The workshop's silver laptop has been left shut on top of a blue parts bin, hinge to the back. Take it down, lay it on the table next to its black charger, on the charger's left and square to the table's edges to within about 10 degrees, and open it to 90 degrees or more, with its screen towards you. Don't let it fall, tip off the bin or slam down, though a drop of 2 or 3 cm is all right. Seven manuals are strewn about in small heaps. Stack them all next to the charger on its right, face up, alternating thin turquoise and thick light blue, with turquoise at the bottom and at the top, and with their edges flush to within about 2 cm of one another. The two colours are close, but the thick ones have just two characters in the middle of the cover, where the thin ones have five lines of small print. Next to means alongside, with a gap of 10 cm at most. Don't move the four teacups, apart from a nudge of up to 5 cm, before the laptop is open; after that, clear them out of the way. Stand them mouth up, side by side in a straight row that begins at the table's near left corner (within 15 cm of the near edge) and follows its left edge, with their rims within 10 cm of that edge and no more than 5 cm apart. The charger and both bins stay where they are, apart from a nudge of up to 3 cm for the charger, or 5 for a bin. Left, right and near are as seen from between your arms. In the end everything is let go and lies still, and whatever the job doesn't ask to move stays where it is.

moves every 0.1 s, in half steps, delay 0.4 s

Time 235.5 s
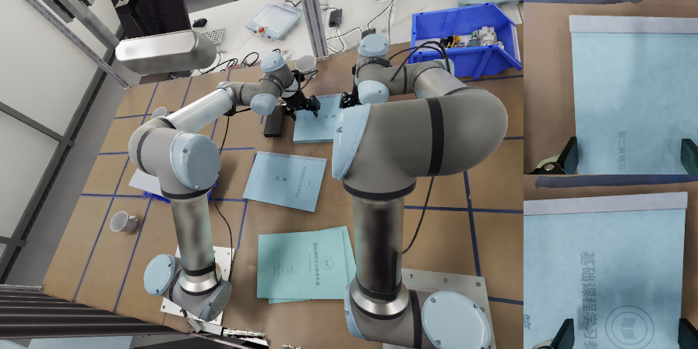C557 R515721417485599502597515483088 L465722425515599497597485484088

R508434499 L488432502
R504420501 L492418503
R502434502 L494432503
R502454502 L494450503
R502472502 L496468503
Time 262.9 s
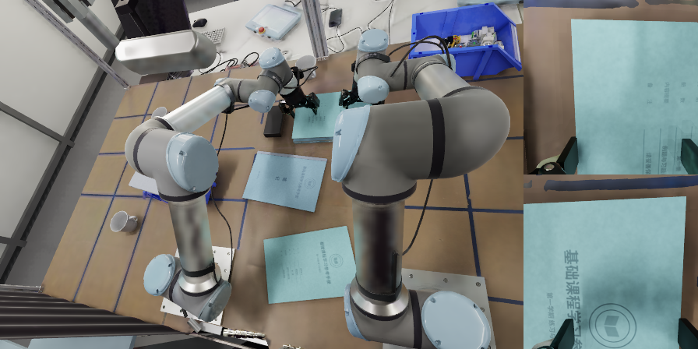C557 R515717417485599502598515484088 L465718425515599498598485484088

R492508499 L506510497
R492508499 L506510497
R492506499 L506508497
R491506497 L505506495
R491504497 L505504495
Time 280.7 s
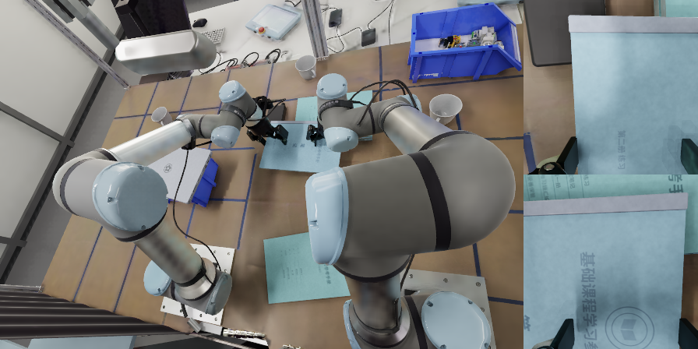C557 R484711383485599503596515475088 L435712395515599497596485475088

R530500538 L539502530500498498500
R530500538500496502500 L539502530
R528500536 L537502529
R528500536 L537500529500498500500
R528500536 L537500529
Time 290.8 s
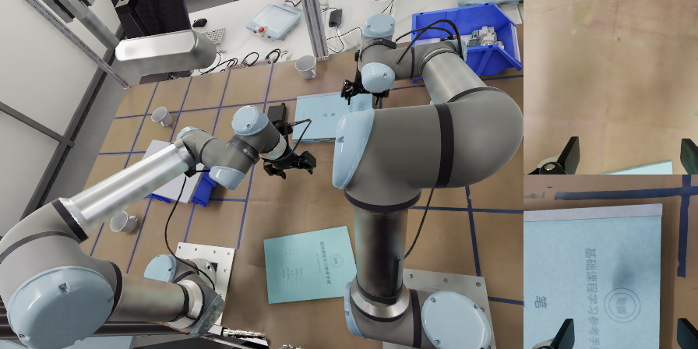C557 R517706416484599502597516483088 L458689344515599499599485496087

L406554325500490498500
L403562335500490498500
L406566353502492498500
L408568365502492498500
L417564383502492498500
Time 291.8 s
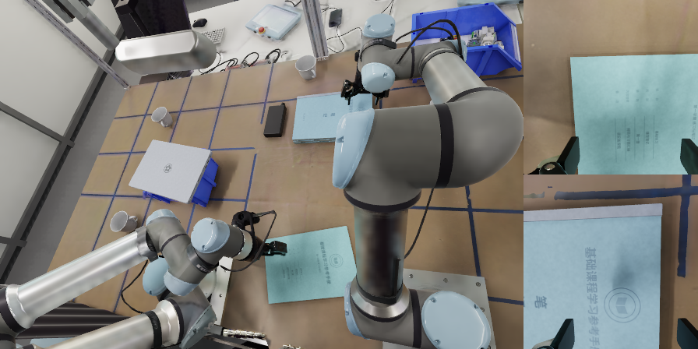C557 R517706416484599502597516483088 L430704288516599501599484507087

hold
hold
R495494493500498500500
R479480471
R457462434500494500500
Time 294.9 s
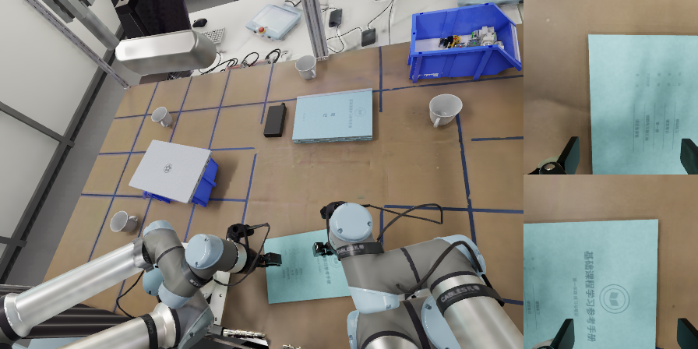C557 R482706288484599499598516508088 L426708282516599502598484508087

hold
hold
hold
hold
hold
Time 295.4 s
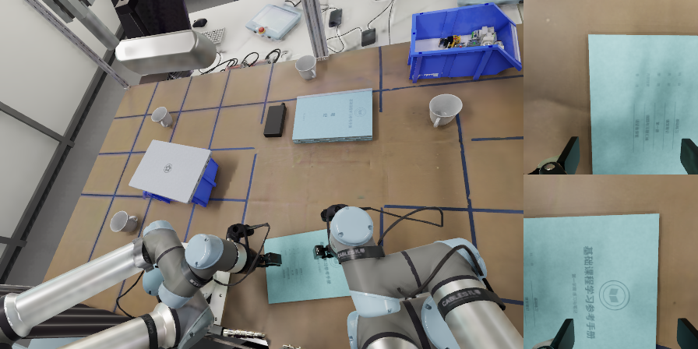C557 R482707287484599499598516508088 L426708282516599502598484508087

R500512502 L500512500
R500524502 L500524500
R500536502 L500536500
R500540500 L500542500
R502544500 L500546500
R502546498 L500548500
R502548498 L502548498
R502546498 L502546498
R502544500 L500544498
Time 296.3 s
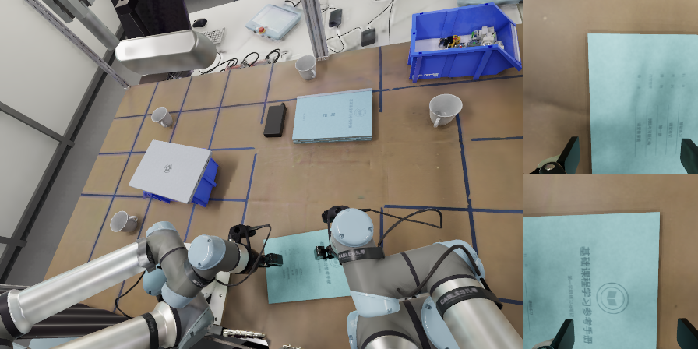C557 R483710287484599499598516508088 L426711283516599502598484508087

R500540500 L500540498
R500530500 L500532498
R500528500 L500528498
R500526500 L500526498
R500526500 L500526498
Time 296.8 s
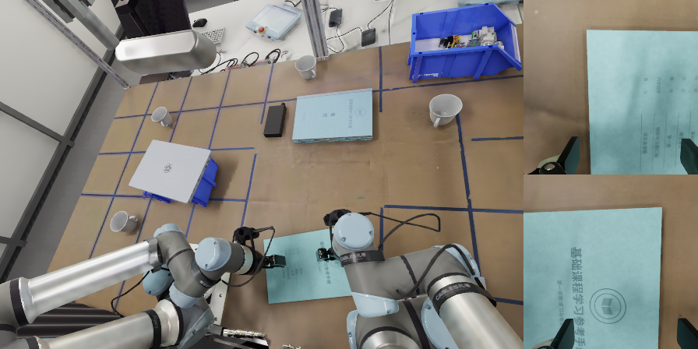C557 R483717287484599499598516508088 L427718283516599502598484508087

R500520500 L500520498
R500518500 L498520498
R500518500 L498518498
R500514500 L498516498
R500514500 L500516500
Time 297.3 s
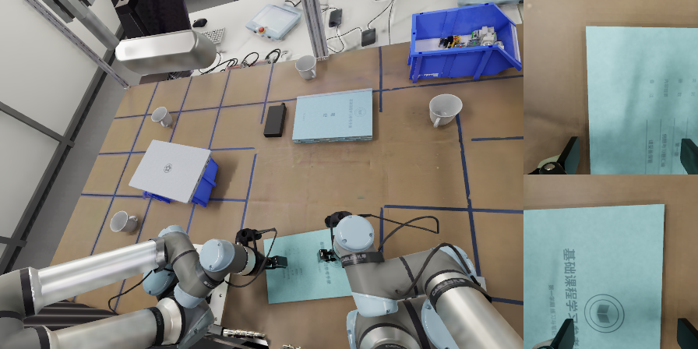C557 R483722287484599499598516508088 L427722283516599502598484508087

R498514500 L500514500
R498510500 L500512500
R498510498 L502510500
R496508499 L502510500
R496510499 L504510499
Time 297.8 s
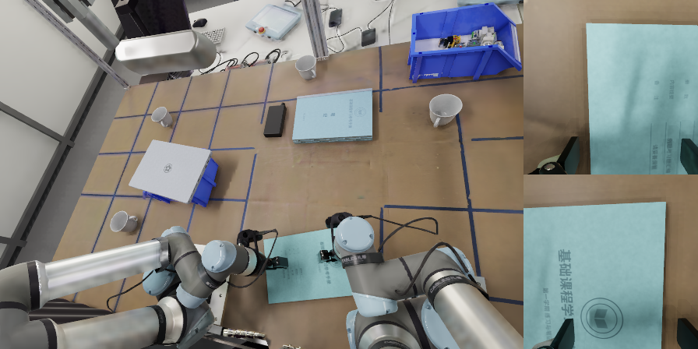C557 R483724287484599499598516508088 L427725282516599502598484508087

R494510499 L504510499
R496508499 L502508498
R496506499 L502506500
R496506499 L502506500
R496504499 L502506500
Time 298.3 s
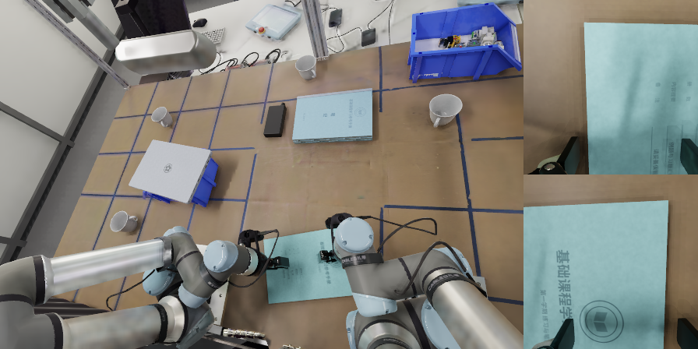C557 R483725287484599499598516508088 L427726283516599502598484508087

R494504499 L504504499
R494502499 L506502499
R494502499 L506502499
R492500499 L506500501
R492500501 L508500501
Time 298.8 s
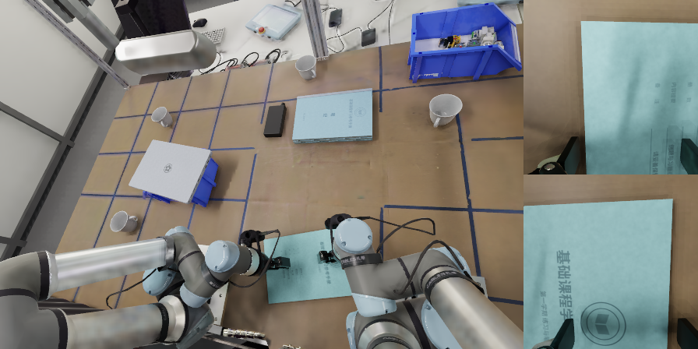C557 R482726287484599499598516508088 L428727283516599501598484508087

R492500501 L506500501
R492498501 L508500501
R492498501 L508500501
R492498501 L508500501
R492498503 L506500501
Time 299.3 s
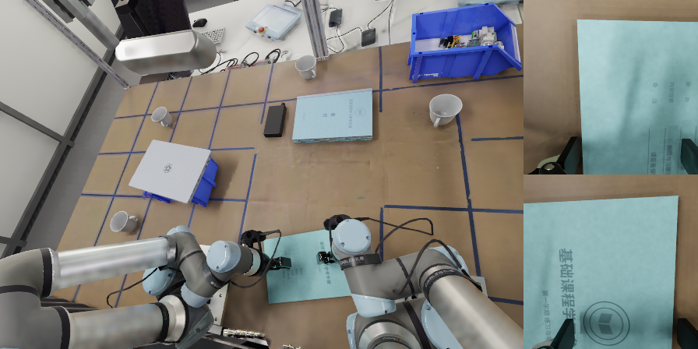C557 R481727286484599498598516508088 L429727282516599501598484508088

R500500500 L500500500
R500500500
hold
hold
hold
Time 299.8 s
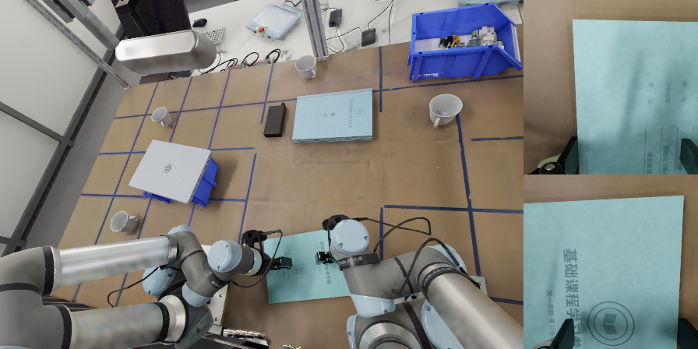C557 R480727286484599498598516508088 L429727283516599501598484508087

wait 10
R502500500500502498500 L498500498500502502500
R500500500
R500498500 L500500498
R498498500 L502500500
R496498501 L504500499
R496500501 L506498501
R494500501 L506498501
R496500501 L506498501
L504498501
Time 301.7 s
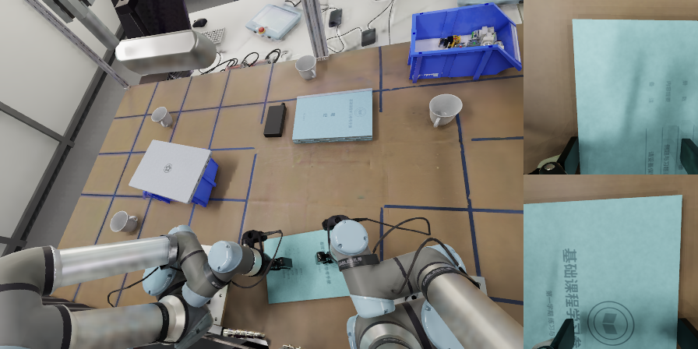C557 R480727286485599499599515507088 L429727282515599502599485507088

hold
hold
hold
hold
hold
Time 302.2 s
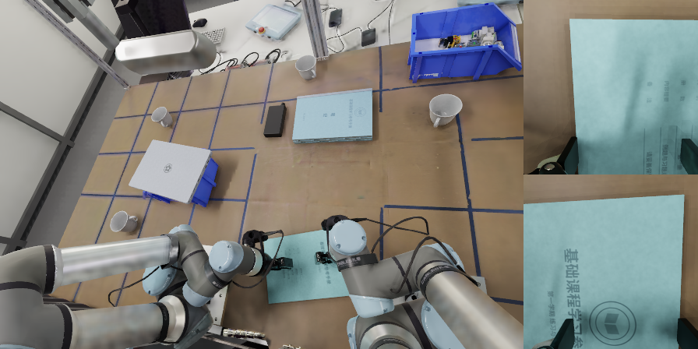C557 R480727286485599499599515507088 L429727282515599501599485507088

hold
L504498501
L504498501
R498496500 L504496501
R496492501 L504492501
R496482501 L504480501
R496470501 L504470501
R498452502 L504450501
R498436502 L506434501
R498424500 L506422501
R498418500 L506414501
R498424500 L504422501
R498434500 L504430501
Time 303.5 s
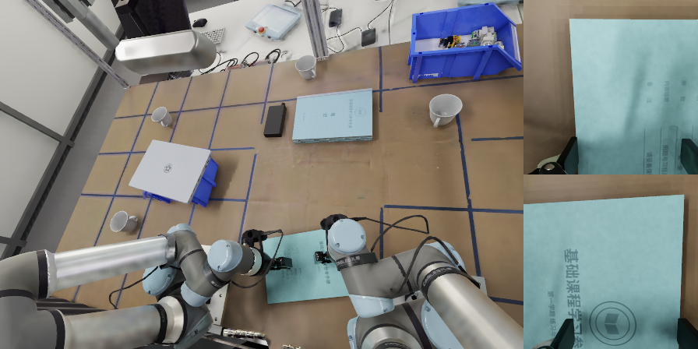C557 R480724286485599498599515507088 L429725282515599501599485507088

R498454500 L504450501
R498470500 L504466501
R498484500 L504480501
R498492500 L504488501
R498496500 L504492501
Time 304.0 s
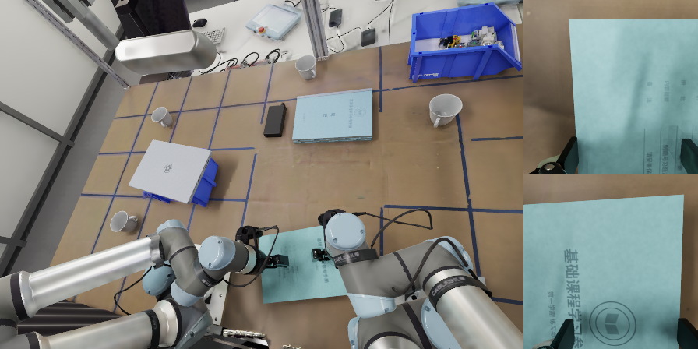C557 R480713286485599499599515507088 L429714282515599501599485507088

R498496500 L504494501
L504494501
L504496501
R500498512 L508496513
R501498522 L510496525
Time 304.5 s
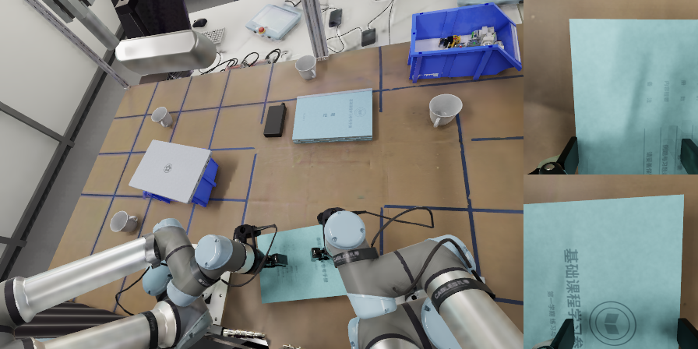C557 R480710286485599499599515507088 L429711282515599501599485507088

R504500528 L513496530
R505500534 L514496538500502498500
R506500538500502502500 L515496542
R508498541 L515494546
R509498543 L518494550
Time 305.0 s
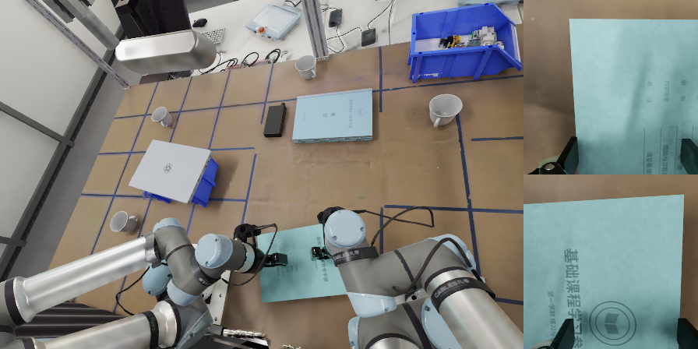C557 R480710287485599499599515507088 L430711283515599501599485507088

R509498545 L518494550
R509498545 L518496552500502498500
R509500543500502502500 L516496548
R507500543 L516496548
R507500543 L516496548500504498500
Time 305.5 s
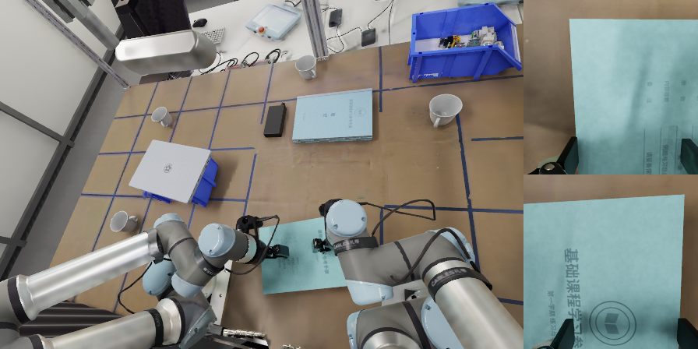C557 R482710292485599499599515506088 L431711289515599501599485506088

R509498545 L518496550
R509498545500502502500 L518494550
R509498545 L518494552
R509498545 L518494552
R509498545500502502500 L518496552
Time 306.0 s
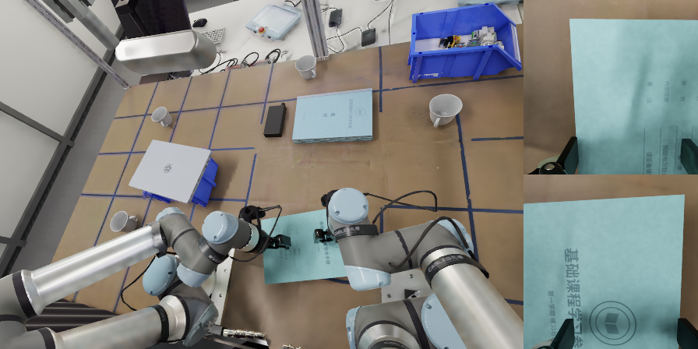C557 R483710299485599499599515505088 L433711296515599501599485505088

R507500541 L516496548502502498500
R507500541 L515496546
R507500543500502502500 L516496548
R509498543 L518494548500504498500
R509498545 L518494550
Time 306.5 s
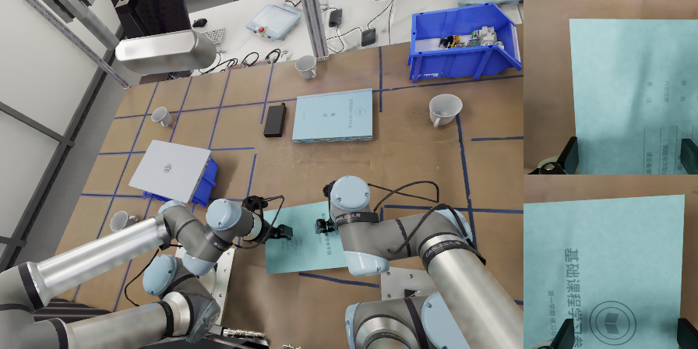C557 R485710305485599499599515504088 L435711303515599500599485504088

R509498545500504502500 L518494550
R509498545 L518496550
R507498545 L518496550
R507498541 L515496546
R507498541 L516496548502502498500
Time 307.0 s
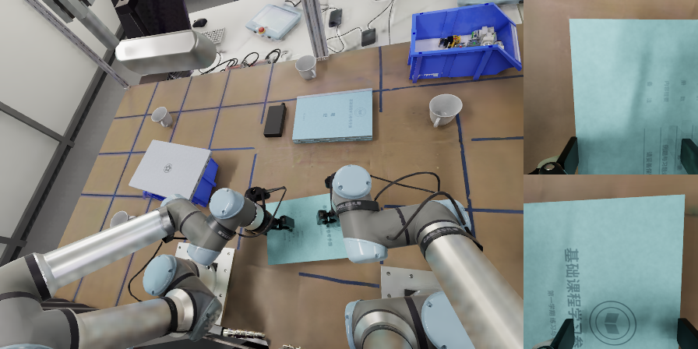C557 R487710311485599499599515503088 L436711310515599500599485503088

R507500543 L518496548
R507500543500502502500 L518496550
R509500545 L518496550502504498500
R509500545 L518494552
R509498545 L518494552
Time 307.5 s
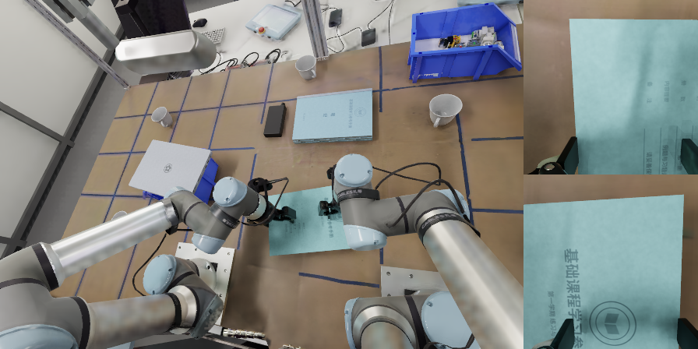C557 R488710318485599499599515501088 L438711317515599500599485502088

R509498545500502502500 L518494552
R507498541 L518496548
R507498541 L518496548
R507500541 L518496548500502498500
R507500543500502502500 L518496548
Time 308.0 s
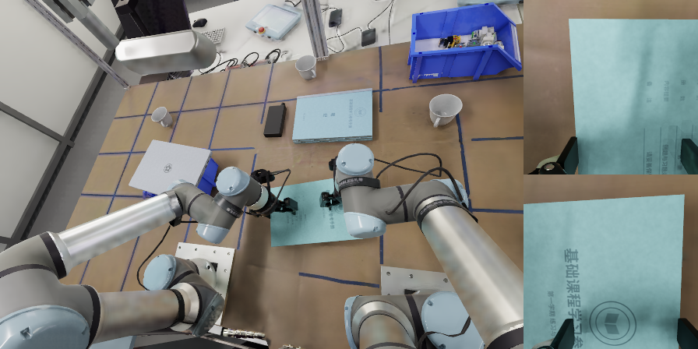C557 R490710324485599499599515500088 L440711324515599500599485500088

R507500545 L518494550
R507498545 L518494550500504498500
R507498545500502502500 L518496550
R509498545 L518496550
R507498541 L517496546
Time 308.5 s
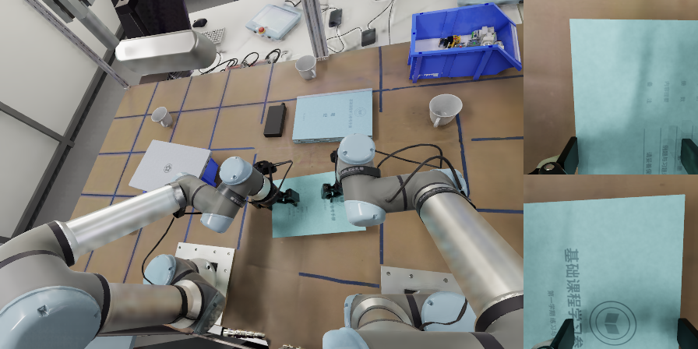C557 R492710330485599499599515499088 L441711331514599500599486500088

R507498541500502502500 L517496546
R507500541 L517496546
R507500543 L518496548500502498500
R507500545502502502500 L518496548
R509500545 L518496550
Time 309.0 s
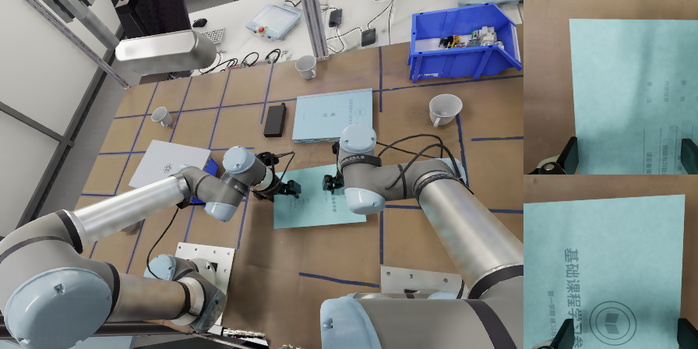C557 R494710337485599499599515498088 L443711338514599500599486498088

R509498545 L518496550500504498500
R509498545500502502500 L518496550
R507498541 L517496546
R507498541 L517496546
R507500541500502502500 L517496546
